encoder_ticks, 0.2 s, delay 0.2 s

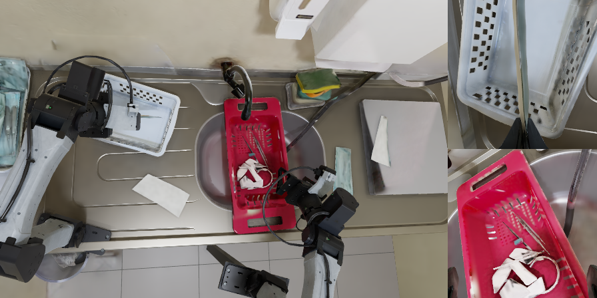R joints -12 67 41 -20 -26 5, 325 -267 140, 69 31 -65, 5 -92 -38, 94. L joints -1 84 80 -67 4 74, 317 258 188, 32 -8 -94, -92 -27 -29, 4. Camera 134 49 979, 23 -12 -97, 27 -94 18
1914,2810,2511,1815,1752,2107,94,2042,3000,2959,1281,2099,2887,4

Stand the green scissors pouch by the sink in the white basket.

1804,2955,2652,1668,1726,1900,95,2051,3027,2955,1282,2065,3006,0
